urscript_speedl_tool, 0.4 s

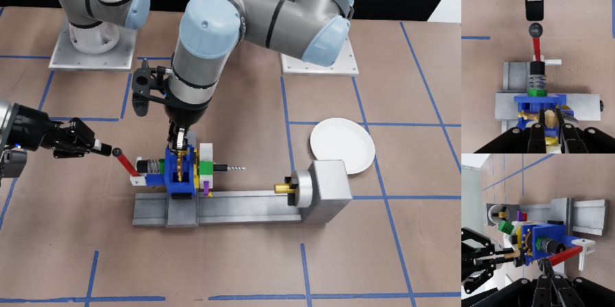R -223 585 331, 82 58 4, -58 82 -3, 0. L -88 587 356, -26 96 -2, -5 1 100, 15. Camera 792, 5 87 49, 100 -5 0

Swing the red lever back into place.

speedl(in_tool([-0.002, -0.027, 0.042, 0.00, 0.00, 0.00]), a=5) # right
rq_move(255) # right
speedl(in_tool([0.000, -0.004, -0.003, 0.01, 0.01, 0.00]), a=5) # left
rq_move(255) # left
